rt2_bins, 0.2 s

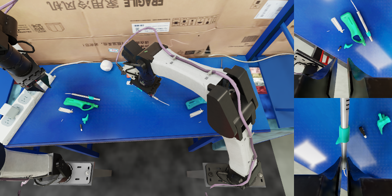R 301 -9 63, 8 12 -99, 84 -55 0, 8. L 270 357 189, 14 12 -98, 70 -71 1, 19. Camera 0 -5 702, 41 2 -91, 1 -100 -1

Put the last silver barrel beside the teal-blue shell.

0 130 118 128 130 131 99 255 128 128 128 128 128 128 203
